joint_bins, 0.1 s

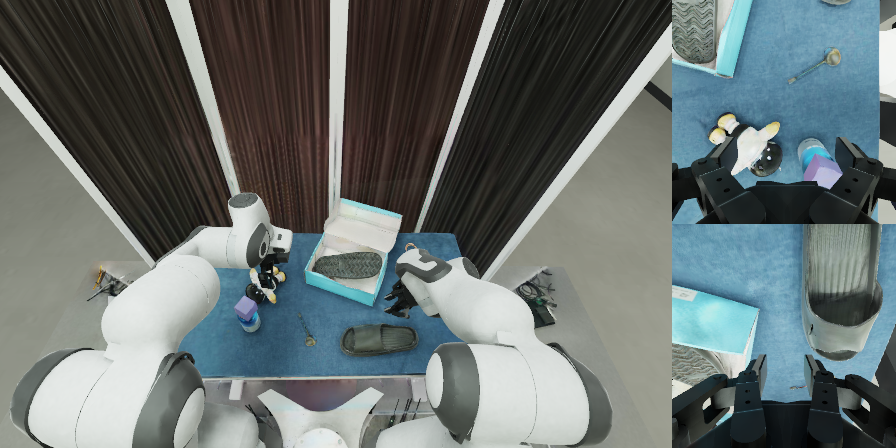R joints 13 -8 -18 -155 47 139 5, 403 -200 154, 8 51 -86, -100 6 -6, 34. L joints -5 -15 -2 -142 -8 126 43, 432 177 256, -3 -9 -100, -100 1 3, 85. Camera -67 -31 1136, 63 2 -78, 5 -100 2

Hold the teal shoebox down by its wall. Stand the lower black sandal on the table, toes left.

134 136 135 136 139 135 142 103 126 143 127 139 122 132 130 255
